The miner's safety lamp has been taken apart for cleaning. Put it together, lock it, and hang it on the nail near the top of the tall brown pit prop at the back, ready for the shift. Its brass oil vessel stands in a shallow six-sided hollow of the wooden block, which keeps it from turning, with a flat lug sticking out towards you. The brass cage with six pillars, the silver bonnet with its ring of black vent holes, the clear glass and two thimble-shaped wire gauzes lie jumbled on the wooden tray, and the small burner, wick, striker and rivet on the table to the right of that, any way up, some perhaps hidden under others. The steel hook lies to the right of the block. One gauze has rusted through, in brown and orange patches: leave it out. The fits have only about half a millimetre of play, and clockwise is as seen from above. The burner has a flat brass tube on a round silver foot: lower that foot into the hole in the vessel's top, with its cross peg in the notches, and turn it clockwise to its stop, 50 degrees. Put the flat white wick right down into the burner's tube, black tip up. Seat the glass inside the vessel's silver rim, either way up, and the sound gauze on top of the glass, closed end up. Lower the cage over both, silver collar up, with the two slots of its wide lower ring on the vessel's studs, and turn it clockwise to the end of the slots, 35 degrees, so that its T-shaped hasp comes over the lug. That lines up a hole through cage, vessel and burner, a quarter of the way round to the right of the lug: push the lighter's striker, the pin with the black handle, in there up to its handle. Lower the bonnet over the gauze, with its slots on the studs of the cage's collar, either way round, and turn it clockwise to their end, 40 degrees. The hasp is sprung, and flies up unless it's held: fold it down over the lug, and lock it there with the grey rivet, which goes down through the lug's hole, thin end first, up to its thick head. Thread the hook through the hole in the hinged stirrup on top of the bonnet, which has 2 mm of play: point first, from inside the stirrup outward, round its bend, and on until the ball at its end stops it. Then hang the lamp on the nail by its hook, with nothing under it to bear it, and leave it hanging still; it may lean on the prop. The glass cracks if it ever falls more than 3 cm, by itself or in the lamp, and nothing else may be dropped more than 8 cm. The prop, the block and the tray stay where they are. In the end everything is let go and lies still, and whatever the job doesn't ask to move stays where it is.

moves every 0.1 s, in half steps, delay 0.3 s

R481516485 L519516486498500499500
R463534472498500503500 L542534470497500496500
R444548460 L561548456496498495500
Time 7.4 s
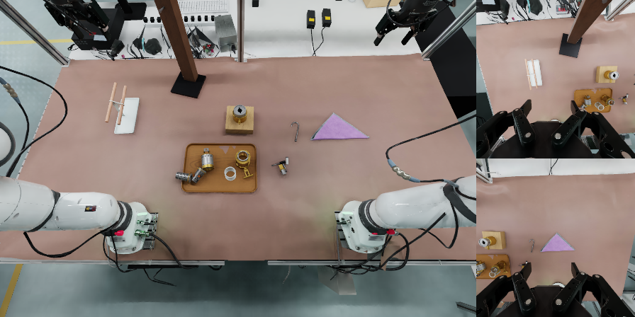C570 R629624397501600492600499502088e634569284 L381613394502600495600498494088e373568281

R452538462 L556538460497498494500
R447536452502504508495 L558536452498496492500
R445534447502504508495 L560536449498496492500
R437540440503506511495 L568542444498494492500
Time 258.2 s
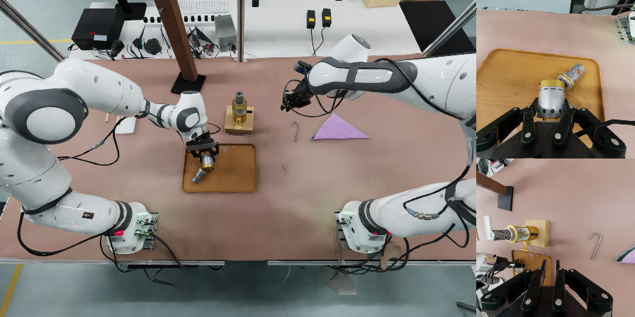C570 R549681373460592499591540501023e624568278 L458730329507587451401500486059e390584309

L501440507
L498436503
L497430498
L497426498
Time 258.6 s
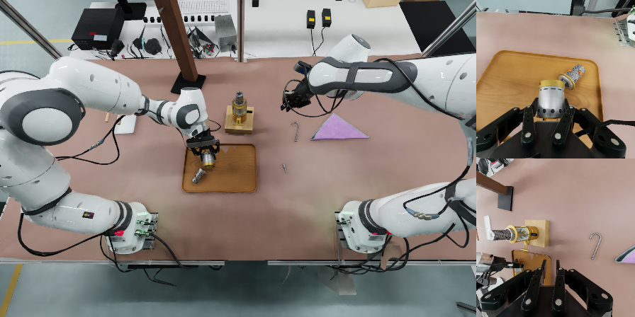C570 R549681373460592499591540501023e624568278 L459726330507587451401500486059e390582307

L488414514511498509490
L480404532525496516490
L476392548538494523490
L469386556545496527490
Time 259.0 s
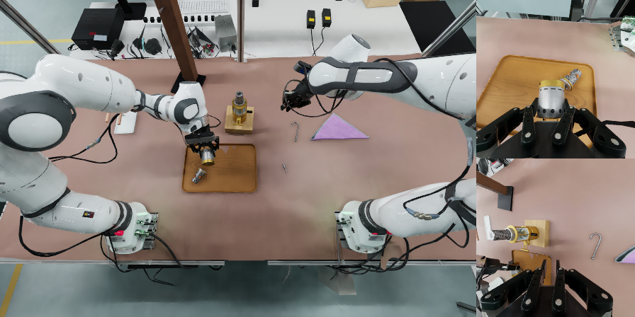C570 R549681373460592499591540501023e624568278 L459718331507587451401500486059e388579302

L469382560550498530490
L471380561550498530490
L479380564551496528490
L487378568550496525490
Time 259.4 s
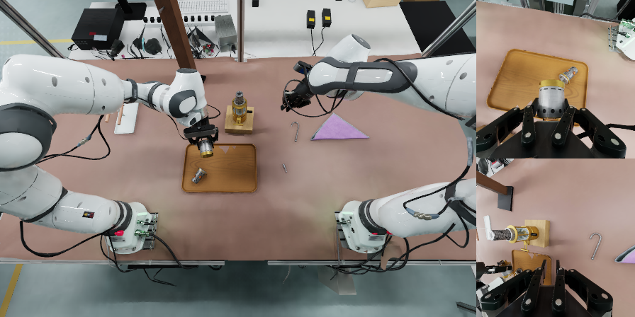C570 R549681373460592499591540501023e624568278 L458705338501594465402494481059e387573292

L500376575550494525490
L509372578551494524490
L523374582551494524490
L536374584550494521490
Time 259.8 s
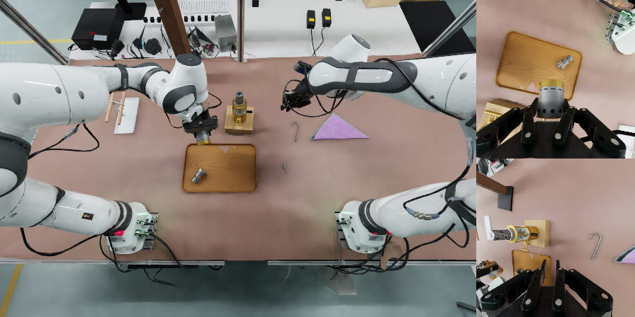C570 R549681373460591499591540501023e624568278 L456688348490599489404487476059e386569279

L550380587550494521490
L562386589549494518490
L571408587546496516490
L578430582541496513490
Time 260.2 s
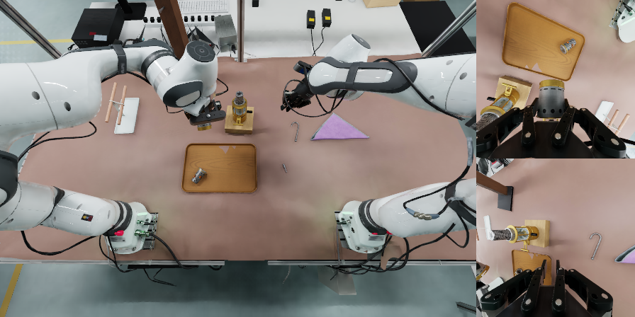C570 R549681373460591499591540501023e624568278 L460671358479597513407484468059e387568275

L574450577534496512490
L576464577533496511490
L580468579534496512490
L577472572531496510490
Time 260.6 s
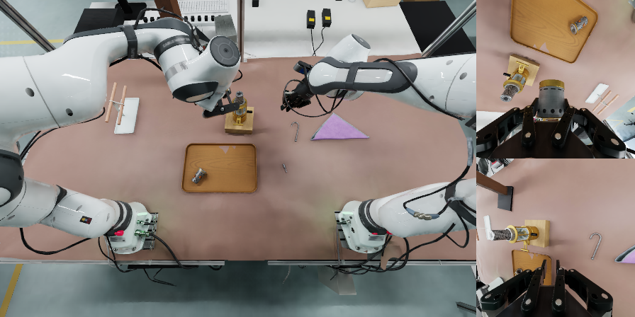C570 R549681373460591499591540501023e624568278 L468657368471589535409486462059e390569278

L581478572535496510490
L585482574538496510490
L572486568535496510490
L574500568538496510490
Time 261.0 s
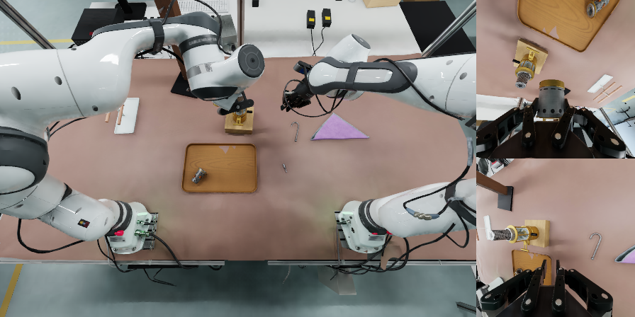C570 R549681373460591499591540501023e624568278 L478653376467581548410488458059e397574287

L571506569540496511490
L558506560536498509490
L548514554536498509490
L536514550536498509490
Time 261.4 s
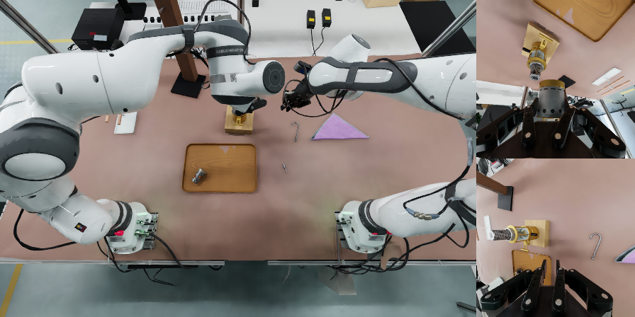C570 R549681373460591499591540501023e624568278 L488653384463570561411493455059e405580294

L527512547535498510490
L520504538529500509490
L515504527521500507490
L511500522515500506490
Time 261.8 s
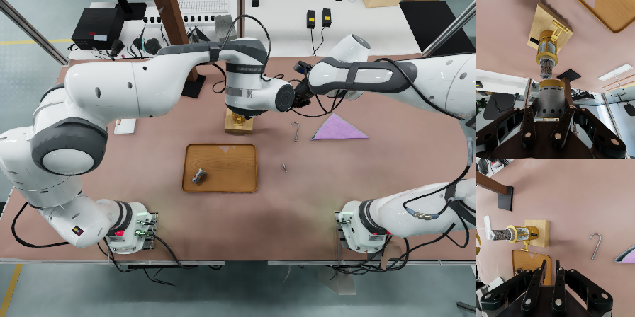C570 R549681373460591499591540501023e624568278 L495658390460558571412499452059e413587298

L508498518510502506490
L506490517510502506490
L508492518510502506490
L509496517510502506490
